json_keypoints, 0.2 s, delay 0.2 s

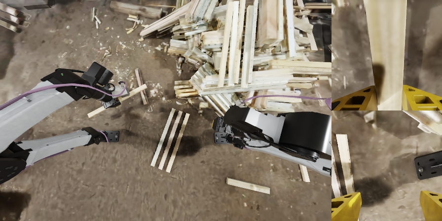R 67 -253 180, 3 7 -100, -27 -96 -7, 61. L 209 280 101, 5 -5 -100, -88 -47 -2, 23. Camera 72 1 606, 16 1 -99, 1 -100 -1
{"right": {"points": [63.5, -261.5, 300.1, 78.4, -214.4, 183.4, 56.4, -292.6, 177.4]}, "left": {"points": [202.8, 285.8, 221.0, 189.5, 269.3, 100.9, 227.6, 289.7, 101.6]}}

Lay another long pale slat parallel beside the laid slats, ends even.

{"right": {"points": [75.9, -337.0, 304.3, 96.4, -284.1, 190.9, 83.0, -364.5, 180.7]}, "left": {"points": [175.5, 225.2, 212.1, 175.3, 203.9, 93.1, 197.8, 222.6, 93.4]}}
